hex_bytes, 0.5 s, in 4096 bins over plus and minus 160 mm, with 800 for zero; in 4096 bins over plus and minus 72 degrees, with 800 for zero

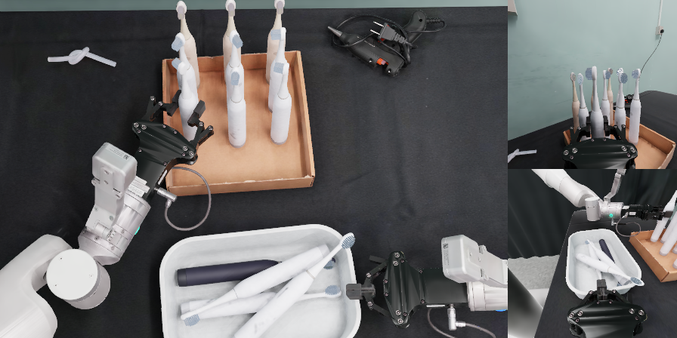R 125 902 199, -96 29 2, 3 1 100, 0. L -86 854 428, 48 -6 88, 88 3 -48, 24. Camera 978, 0 93 37, 100 0 0

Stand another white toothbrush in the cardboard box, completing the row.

800800800800800800FFF7B98057F17FF81480ADB6
